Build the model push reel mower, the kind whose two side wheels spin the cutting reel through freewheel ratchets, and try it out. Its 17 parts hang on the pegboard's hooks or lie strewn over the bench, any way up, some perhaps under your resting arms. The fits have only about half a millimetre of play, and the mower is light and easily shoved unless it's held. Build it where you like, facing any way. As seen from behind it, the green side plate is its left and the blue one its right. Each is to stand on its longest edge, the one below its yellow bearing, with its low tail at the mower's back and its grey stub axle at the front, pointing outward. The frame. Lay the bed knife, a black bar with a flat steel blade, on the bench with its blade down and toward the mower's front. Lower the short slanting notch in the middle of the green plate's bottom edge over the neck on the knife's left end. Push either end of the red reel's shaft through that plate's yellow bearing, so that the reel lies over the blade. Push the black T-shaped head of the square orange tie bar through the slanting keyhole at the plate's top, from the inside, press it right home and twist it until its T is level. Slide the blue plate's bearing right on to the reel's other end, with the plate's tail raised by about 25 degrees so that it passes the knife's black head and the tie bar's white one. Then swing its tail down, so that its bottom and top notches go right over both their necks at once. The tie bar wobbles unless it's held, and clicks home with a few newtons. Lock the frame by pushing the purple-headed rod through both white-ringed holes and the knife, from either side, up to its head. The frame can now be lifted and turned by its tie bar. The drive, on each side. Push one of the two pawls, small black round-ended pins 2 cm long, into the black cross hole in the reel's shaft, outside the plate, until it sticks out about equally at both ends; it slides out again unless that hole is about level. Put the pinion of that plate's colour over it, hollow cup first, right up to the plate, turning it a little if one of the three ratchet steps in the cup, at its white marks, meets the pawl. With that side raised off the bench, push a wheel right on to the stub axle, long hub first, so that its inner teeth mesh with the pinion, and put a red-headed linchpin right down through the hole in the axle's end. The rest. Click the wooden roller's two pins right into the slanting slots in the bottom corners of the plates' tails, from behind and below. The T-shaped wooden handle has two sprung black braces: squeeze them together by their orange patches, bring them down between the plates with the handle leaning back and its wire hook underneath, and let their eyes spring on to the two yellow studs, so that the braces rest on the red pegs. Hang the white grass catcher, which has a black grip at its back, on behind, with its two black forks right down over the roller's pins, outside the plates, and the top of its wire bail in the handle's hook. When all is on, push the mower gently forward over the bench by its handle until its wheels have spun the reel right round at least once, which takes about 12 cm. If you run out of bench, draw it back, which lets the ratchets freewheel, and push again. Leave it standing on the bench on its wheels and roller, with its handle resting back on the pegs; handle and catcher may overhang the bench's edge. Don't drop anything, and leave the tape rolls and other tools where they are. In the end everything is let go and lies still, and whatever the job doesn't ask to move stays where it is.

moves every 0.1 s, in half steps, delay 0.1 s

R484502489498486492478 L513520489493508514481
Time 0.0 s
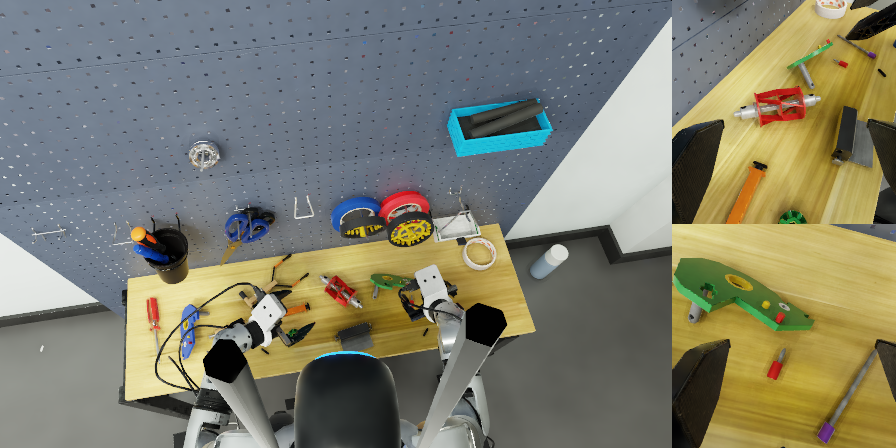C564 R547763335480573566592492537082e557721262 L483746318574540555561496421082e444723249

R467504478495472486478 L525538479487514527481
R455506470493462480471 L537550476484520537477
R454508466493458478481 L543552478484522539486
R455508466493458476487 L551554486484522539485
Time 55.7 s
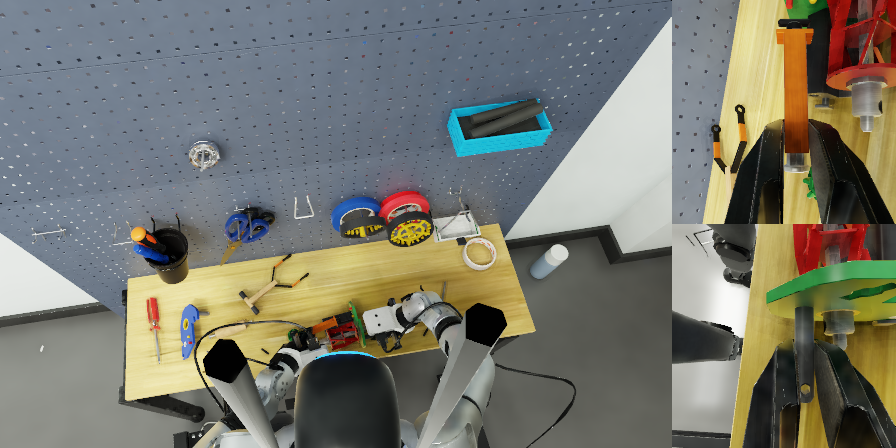C564 R519774309443580482473502596010e555708283 L488766311541554574526571434013e444723244

L531492485528516511490
L522492491518512507490
L520490497512508503490
L520492499508504500490
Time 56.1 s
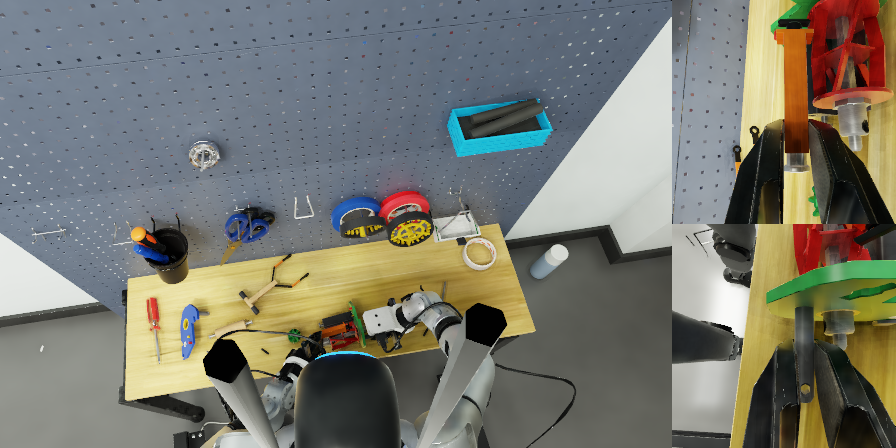C564 R519774309443580482473502596010e555708283 L493766308543547577515580442013e446724243

L522492503508504500490
L520492505508504500490
L520490505508504500490
L514490505506502500490
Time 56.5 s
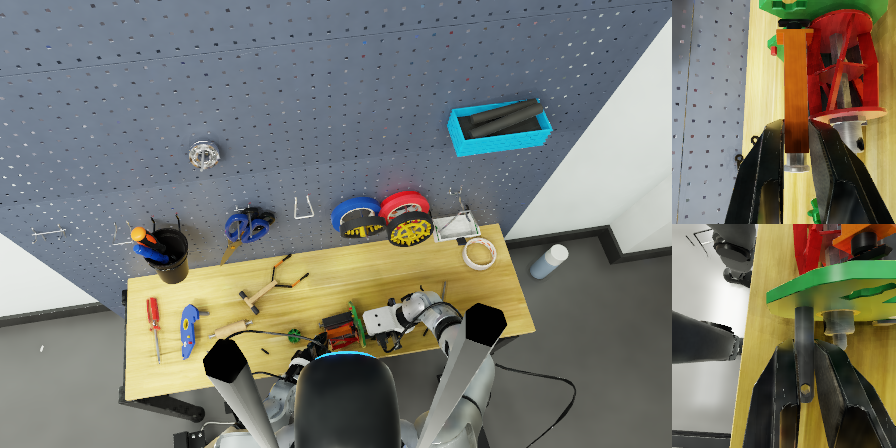C564 R519774309443580482473502596010e555708283 L495766308544546577514582444013e447725243

L510490504
L508488504
L506490504
L506490504
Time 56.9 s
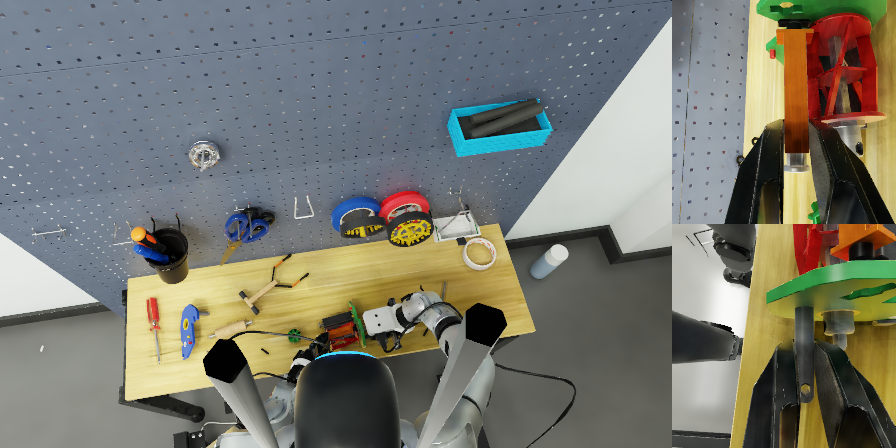C564 R519774309443580482473502596010e555708283 L496766308543546578513582445013e448725243

L506488504
L506490502
L506492502
L504494502
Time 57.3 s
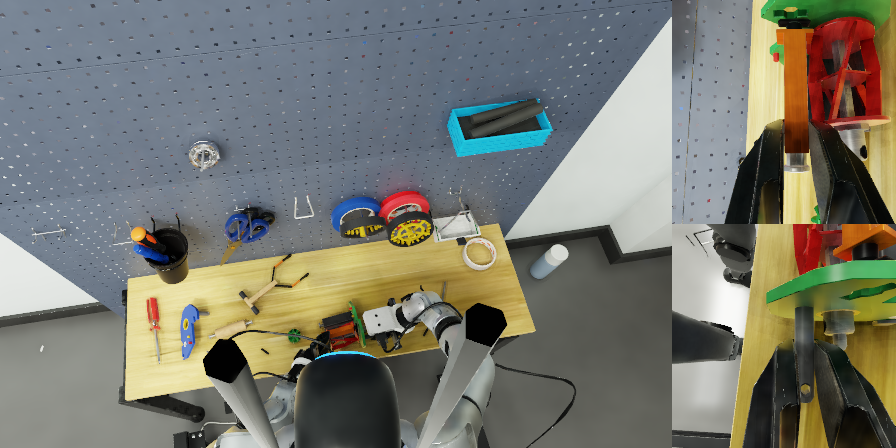C564 R519774309443580482473502596010e555708283 L497765308544545578513583445013e448725243

hold
hold
hold
hold
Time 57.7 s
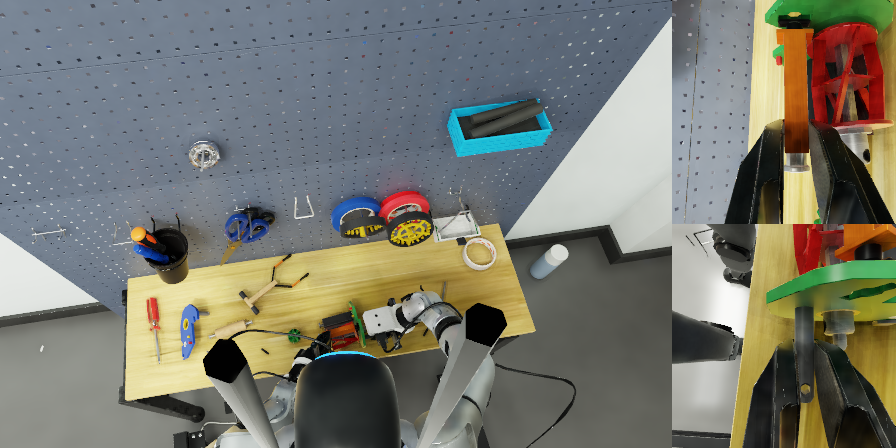C564 R519774309443580482473502596010e555708283 L497765309544544578513583446013e448725243

hold
L502500500
L504500502
L508500502
L508502502
L508502500
L506502500
L504500500
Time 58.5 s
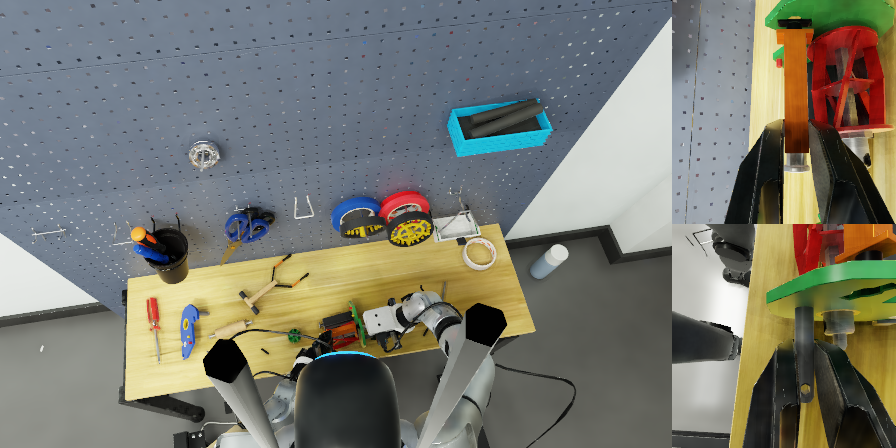C564 R520774309443580483473502596010e555708283 L498765309544544578513583446013e449725244

L504500500
hold
hold
hold
hold
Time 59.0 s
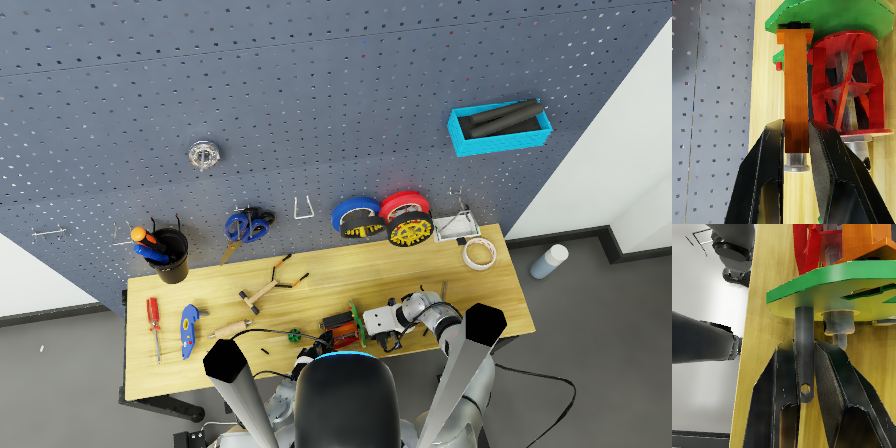C564 R520774309443580483473502596010e555708283 L499765309544544578513583446013e449725244

L504502502500502498490
L508502504
L510504504498502494490
L508504504496502492490
L504502502496500494490
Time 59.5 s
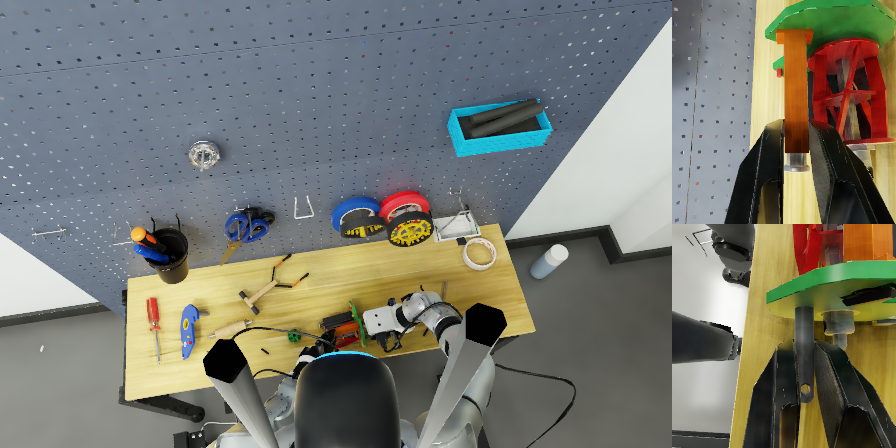C564 R520774309443580483473502596010e555708283 L500765310546543578514583446013e450726245

hold
hold
hold
L502500500486500495490
L502500500474500493490
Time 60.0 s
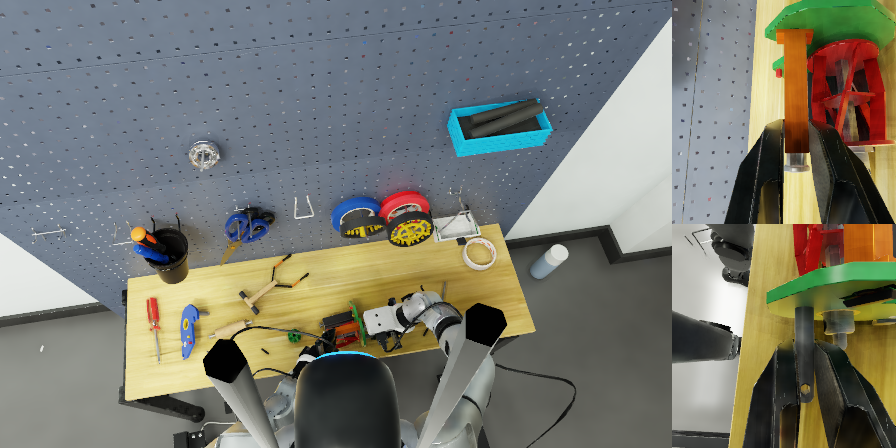C564 R520774309443581483474502596010e555708283 L500765310546544577514582445013e450726245

L502500500466500490490
L502500500464500490490
L502500500462500490490
L502500498462498490490
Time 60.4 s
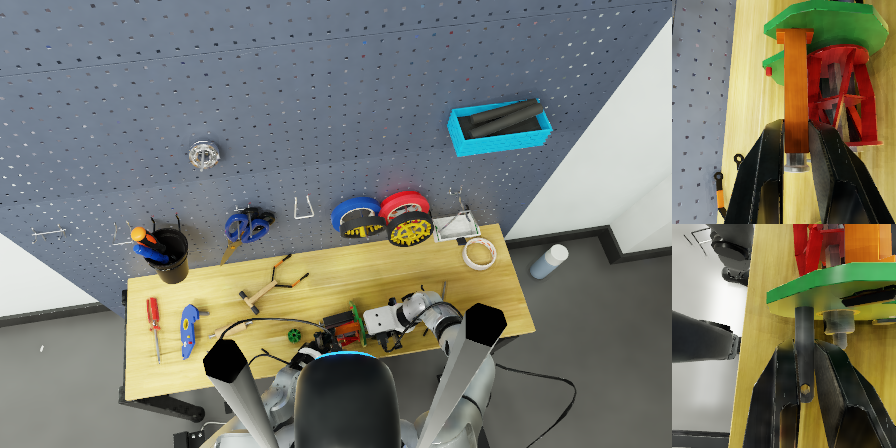C564 R520774309443581483474502597010e555708283 L500765310549555568518570431013e449725247

L500500498462498488490
L500498498464498488490
L500500498464500488490
L500500498464498488490
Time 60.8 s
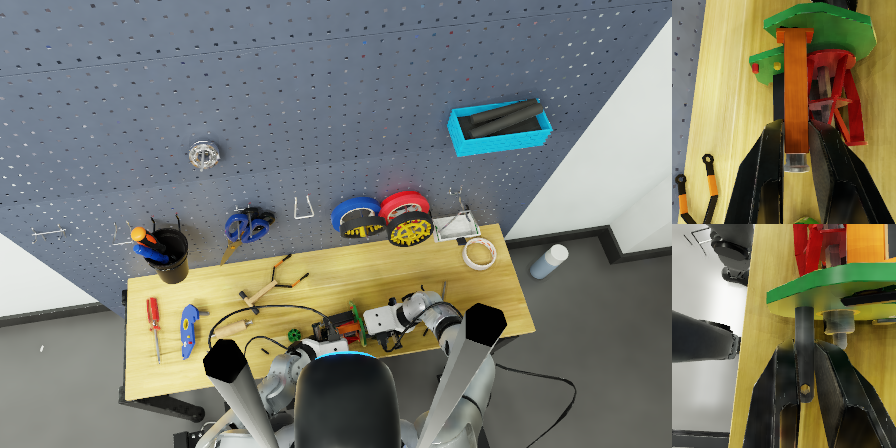C564 R520774309443581483474502597010e555708283 L500766310552567554522550416013e449725251

L500500498462498488490
L500500498462498488490
L500498498462498488490
L500500498464498488490
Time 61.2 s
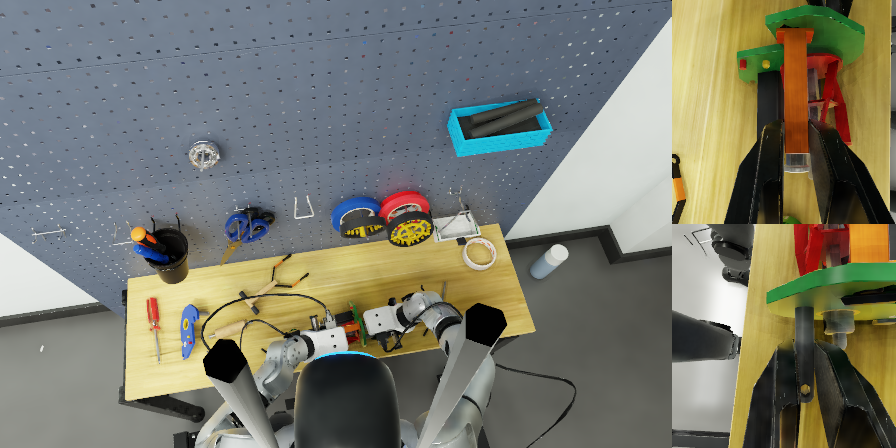C564 R520774309443581483474502596010e555708283 L500766310556574539525530408013e450725255

L500500500464498488490
L500498500464498488490
L500498500462498488490
L502498500463498486490
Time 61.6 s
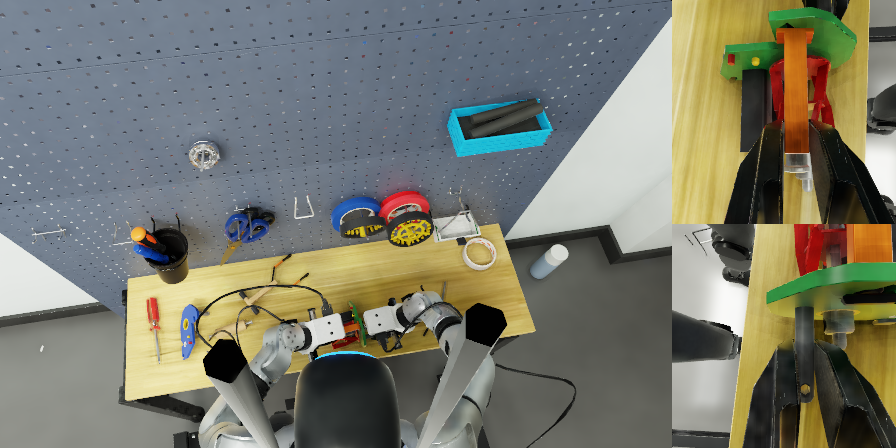C564 R520774309443581483474502596010e555708283 L500766309560577523526509404013e451724260

L500498500474498491490
L500498500488498493490
hold
hold
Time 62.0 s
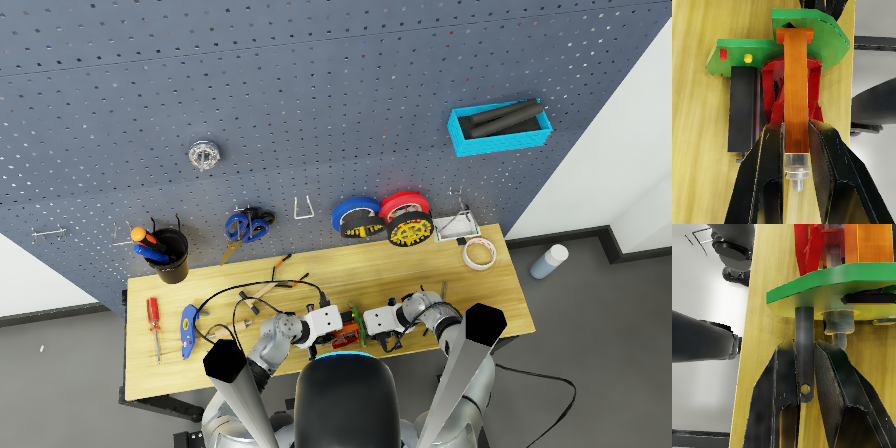C564 R520774309443581483474502596010e555708283 L500766309562577516527498404013e451723263

hold
hold
hold
hold
hold
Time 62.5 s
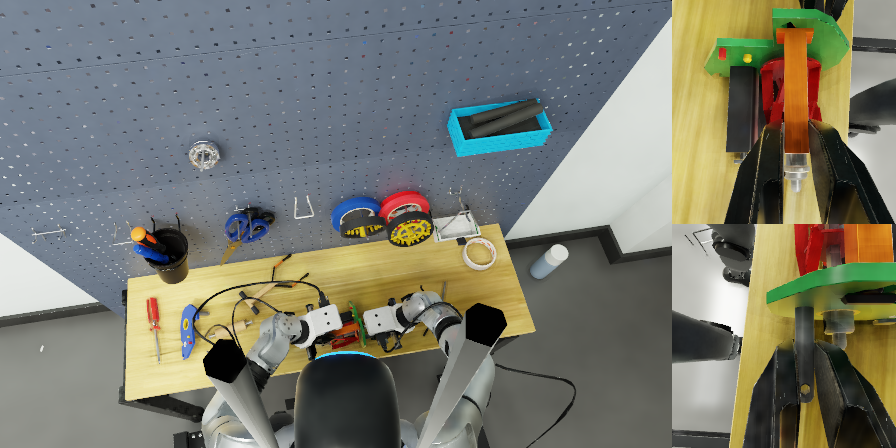C564 R520774309443581483473502596010e555708283 L500766309562577515527497404013e451723263

hold
L502498502500500500514
L502498502500500500513
L500500502500500502510
R504500504 L494506500
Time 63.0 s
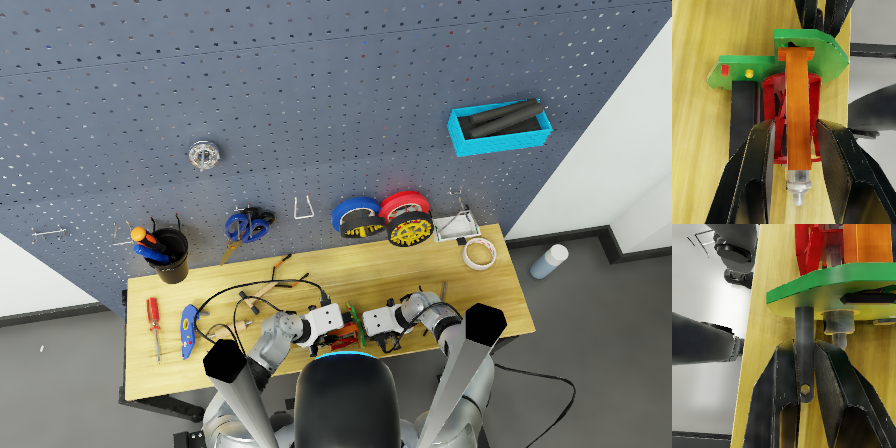C564 R519774308443580482473502596010e555708283 L501765309564575515527497404024e452723264

R506500504 L494506498
R506500504 L494504500
R506500504 L494504500
R504500504 L478482495
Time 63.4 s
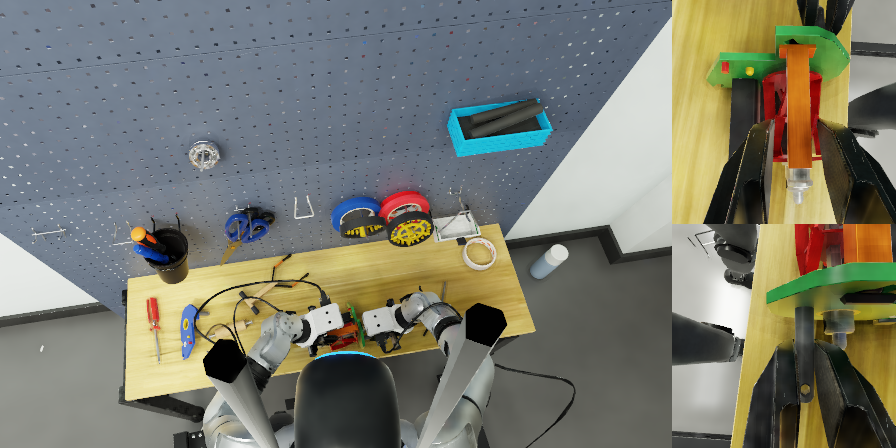C564 R519774308443580482473502596010e555708283 L501765309563576515527496404024e451723263

R504500504 L460460490502498502500
R504500504 L448452490504484506500
R502498502 L448456492505470512500
R502498502 L446464496505460516500
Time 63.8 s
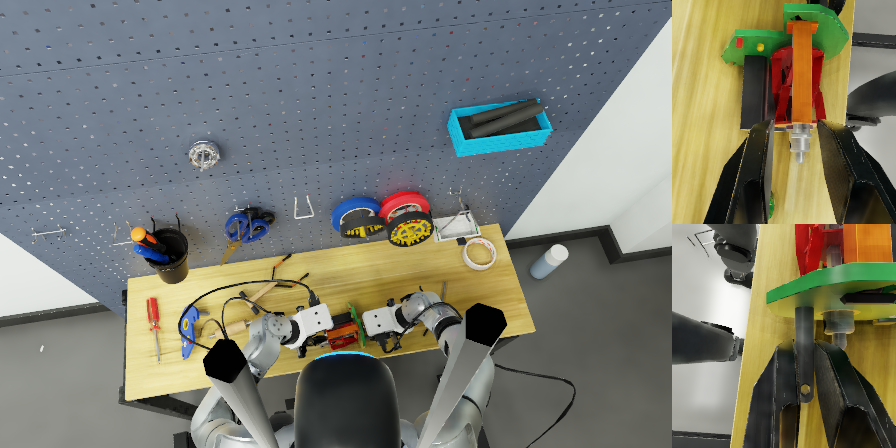C564 R519774309443580482473502596010e555708283 L493759308559578520534499406024e446722260

L438470501509458522500
L432474503509456522500
L430478503507456522500
R500500502500500498514 L424482507507456522500
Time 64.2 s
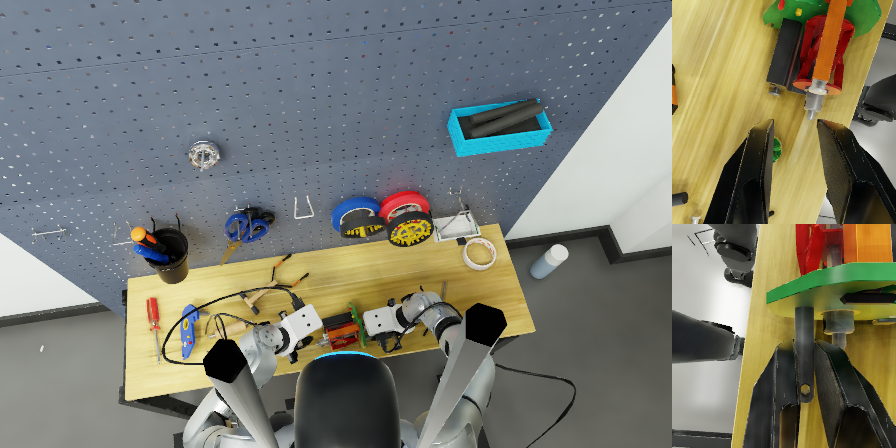C564 R520774309443580482473502596010e556708283 L483754308542583536555509417024e444721257

R500500502500500498513 L420486508507456524500
R514476507500500500514 L413490512507456524500
R526450511500500500506 L409494516507456524500
R509436524498516502527 L407498520507458522500
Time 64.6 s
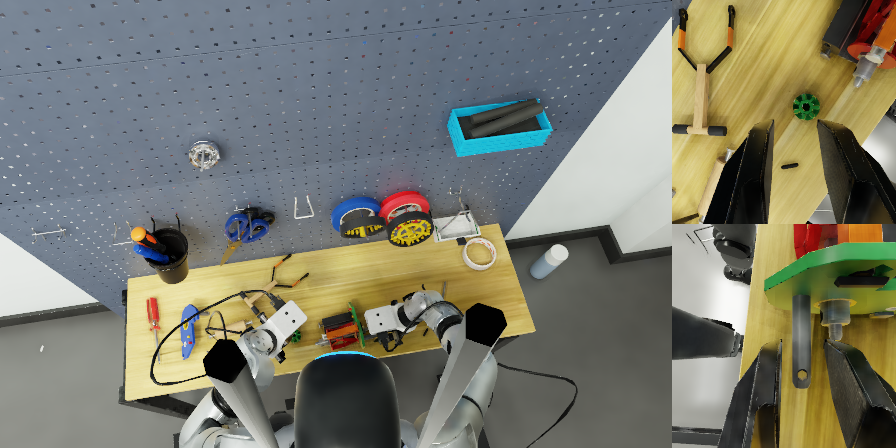C564 R522772310444581483474502596025e557707283 L472752310523586546570518431024e443721256

R472434533494526506525 L409500520507460520500
R461448528492526508513 L423502517505468518500
R460448532492530508521 L423506517503468518500
R460446538492534506520 L417508518503466520500
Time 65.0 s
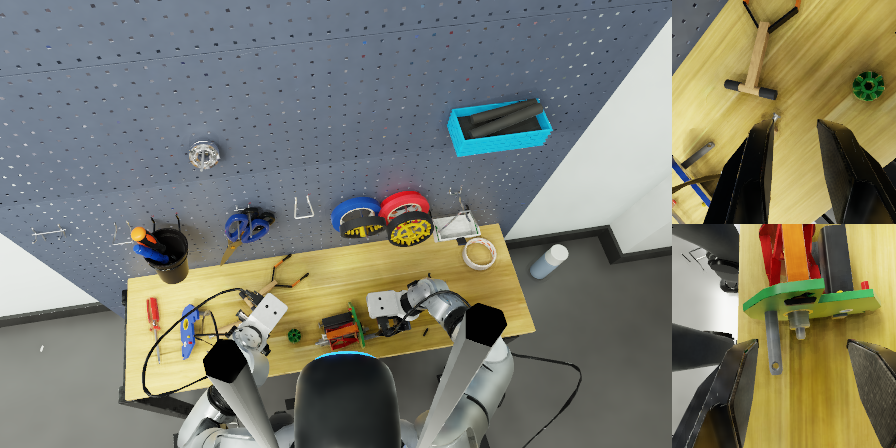C564 R520762314441580487486505599054e561701284 L460752313504585552579529446024e443721256

R464450534494530506511 L427506519505470516500
R462450534494530506505 L431508517505470516500
R460446538494534506500 L429510519507468518500
R462450536494530506500 L435512515505472516500
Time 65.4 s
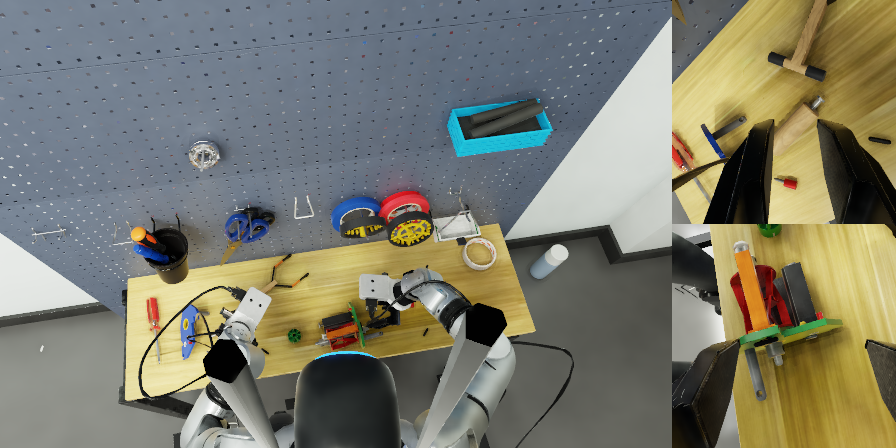C564 R513752322438578497507509599072e561697287 L447754316485584553585538463024e444722256

R460448534492530508500 L437512515505472518500
R456444538492532508500 L435516513505468520500e538518506
R460448532494528506500 L446516510505472518500e540518506
R477470517496516504500 L436520509505468522500
